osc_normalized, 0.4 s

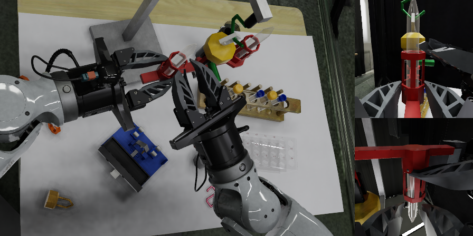R 360 -65 355, 82 47 32, -49 87 0, 26. L 380 -47 300, 26 -96 0, -96 -26 0, 29. Camera 149 203 924, 22 -38 -90, -10 -93 37

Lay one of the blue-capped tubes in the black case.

[-0.041, -0.022, -0.011, -0.002, 0.000, 0.003, 0.32, 0.000, 0.000, 0.000, 0.000, 0.000, 0.000, 0.99]
